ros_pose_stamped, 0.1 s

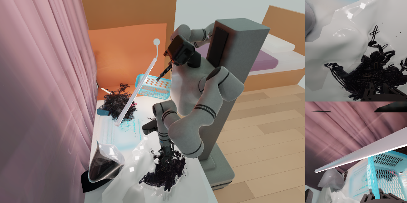R 108 -266 235, 79 42 -45, 1 -74 -67, 15. L 180 265 91, -7 21 -98, -91 -42 -2, 25. Camera 330 615 840, -15 -73 -67, -98 20 0
right_pose: {position: {x: 0.1078, y: -0.2665, z: 0.2347}, orientation: {x: -0.836, y: 0.156, z: -0.413, w: 0.326}}
right_gripper: {position: 0.0147}
left_pose: {position: {x: 0.1795, y: 0.2652, z: 0.0911}, orientation: {x: -0.837, y: 0.536, z: 0.085, w: 0.069}}
left_gripper: {position: 0.0252}

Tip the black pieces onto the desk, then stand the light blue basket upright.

right_pose: {position: {x: 0.0984, y: -0.2693, z: 0.2294}, orientation: {x: -0.863, y: 0.084, z: -0.400, w: 0.296}}
right_gripper: {position: 0.0000}
left_pose: {position: {x: 0.1795, y: 0.2653, z: 0.0910}, orientation: {x: -0.837, y: 0.536, z: 0.086, w: 0.069}}
